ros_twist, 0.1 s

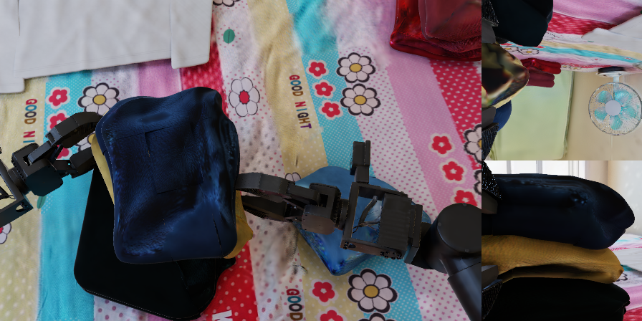R 427 -17 145, 35 93 -11, -3 -11 -99, 53. L 571 207 129, 56 -83 -8, 5 -7 100, 62. Camera 155 2 819, 44 -4 -90, -8 -100 0

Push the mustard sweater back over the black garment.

right_twist: {linear: {x: -0.025, y: 0.021, z: -0.002}, angular: {x: 0.02, y: 0.01, z: 0.02}}
right_gripper: {position: 0.052}
left_twist: {linear: {x: 0.000, y: 0.000, z: 0.000}, angular: {x: 0.00, y: 0.00, z: 0.00}}
left_gripper: {position: 0.026}
